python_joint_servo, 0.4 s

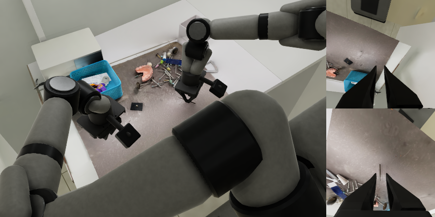R joints -46 23 -59 -77 -91 -71 -34, 420 -91 27, 0 -1 -100, -49 87 -1, 24. L joints -43 67 -50 -110 -38 -42 -68, 392 213 130, 2 0 -100, -24 97 0, 18. Camera -23 328 811, 47 -34 -81, -58 -81 0
right.servo_j([-0.807, 0.404, -1.028, -1.342, -1.593, -1.244, -0.601])
right.gripper.move(0.024)
left.servo_j([-0.750, 1.168, -0.876, -1.919, -0.661, -0.727, -1.185])
left.gripper.move(0.018)

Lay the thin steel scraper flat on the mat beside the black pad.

right.servo_j([-0.805, 0.402, -1.027, -1.338, -1.600, -1.244, -0.599])
left.servo_j([-0.748, 1.169, -0.881, -1.922, -0.661, -0.728, -1.186])
left.gripper.move(0.019)
